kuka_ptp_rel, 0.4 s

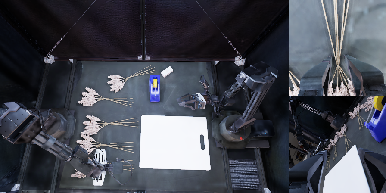R joints -64 20 73 -64 -92 52, 121 -187 116, -2 100 -1, 59 1 -81, 55. L joints -35 11 31 6 45 -41, -190 192 13, 4 -8 -100, -100 -1 -3, 21. Camera -168 -18 971, 34 1 -94, 2 -100 0

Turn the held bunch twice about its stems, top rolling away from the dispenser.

L: PTP_REL {A1 0.72, A2 -7.89, A3 -5.54, A4 -1.41, A5 13.83, A6 2.39}
L: GRIP(0.0)
